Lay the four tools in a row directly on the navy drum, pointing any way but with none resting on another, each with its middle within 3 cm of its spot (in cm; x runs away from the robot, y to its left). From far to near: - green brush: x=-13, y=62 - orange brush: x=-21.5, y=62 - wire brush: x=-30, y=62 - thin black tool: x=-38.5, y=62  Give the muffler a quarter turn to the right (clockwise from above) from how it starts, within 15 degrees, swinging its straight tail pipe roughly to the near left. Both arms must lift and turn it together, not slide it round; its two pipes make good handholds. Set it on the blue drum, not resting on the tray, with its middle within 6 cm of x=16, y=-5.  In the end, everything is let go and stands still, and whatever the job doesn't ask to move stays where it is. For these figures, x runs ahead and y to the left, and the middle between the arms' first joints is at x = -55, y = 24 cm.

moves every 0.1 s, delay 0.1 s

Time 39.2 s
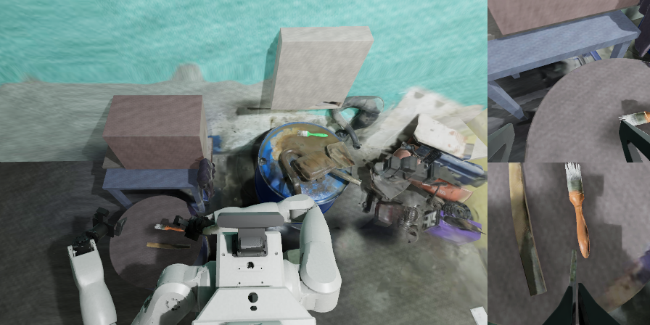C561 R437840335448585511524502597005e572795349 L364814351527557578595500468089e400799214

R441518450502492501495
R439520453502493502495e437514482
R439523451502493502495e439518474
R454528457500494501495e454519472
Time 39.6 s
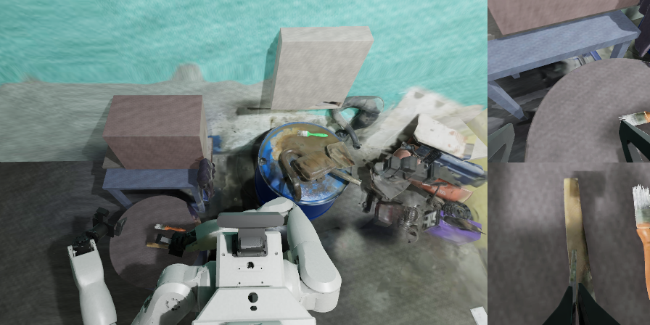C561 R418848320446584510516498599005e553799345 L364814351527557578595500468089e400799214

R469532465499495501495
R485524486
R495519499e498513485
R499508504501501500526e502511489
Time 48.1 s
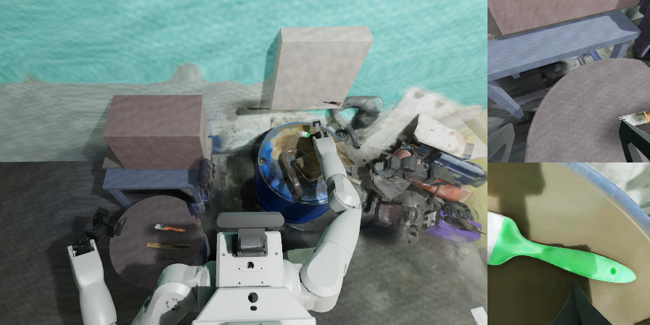C561 R626846483517586549598481500000e615773352 L364814351527557578595500468089e400799214

R494505479492514510500
R495497487495503506500
R496488493498493503500
R497475498501479503540
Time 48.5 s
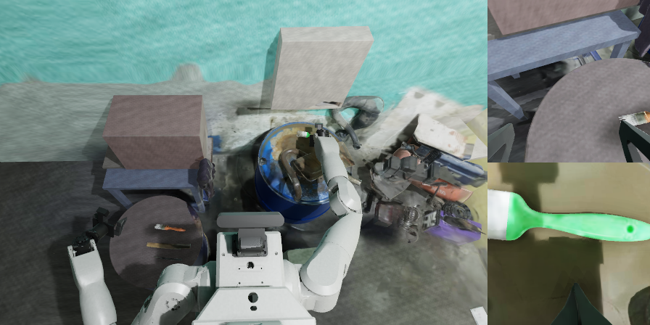C561 R621846477509591541600492495000e618773349 L364814351527557578595500468089e400799214

R498466499503469504540
R495459501505462505540e534459496
R491458502505458506540e525458501
R486464501504465504530e515467503
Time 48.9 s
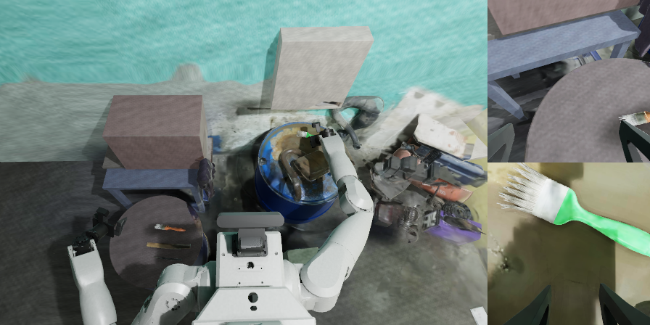C561 R617838477487589543594498533054e626765348 L364814351527557578595500468089e400799214

R484470499503473503516e508476504
R492480501502487501500
R499491502501497500500
R503498501
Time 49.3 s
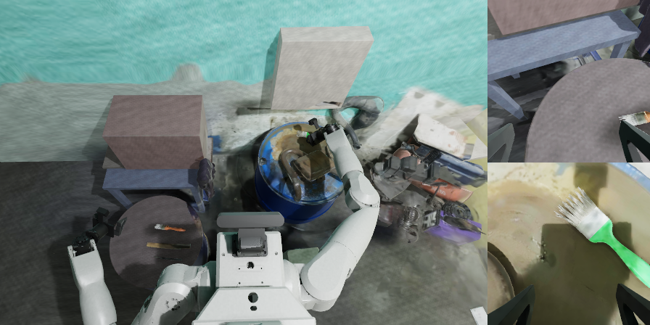C561 R612829478474587541584499555069e629758349 L364814351527557578595500468089e400799214

R502501499
R502501499
R503501499
R502501500
R502501500
R502501499
R503501499
R502501499
R502501499
R502501499
R504499504502498495460
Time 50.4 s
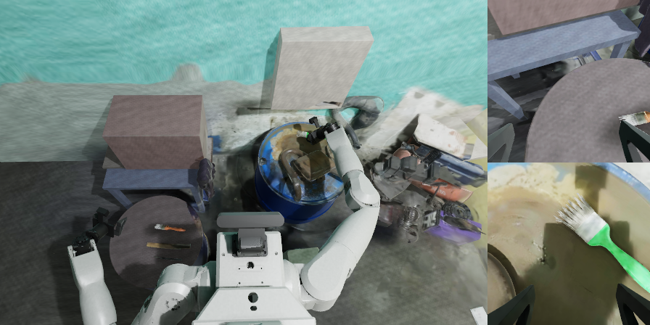C561 R612829478473587541584500555069e628758350 L364814351527557578595500468089e400799214

R505496509503496490460
R507493517505492480460
R505487526507488474464
R506488530511485471480
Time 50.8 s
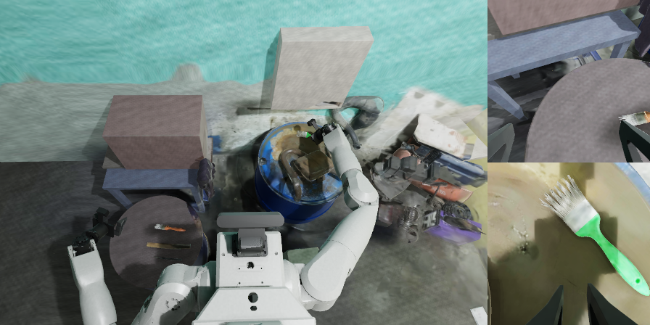C561 R617831481492590543574477563004e626757351 L364814351527557578595500468089e400799214

R508496526512484471500
R518514516513483471500
R524527509513483472500e500525491
R525539506511485477500e491536492
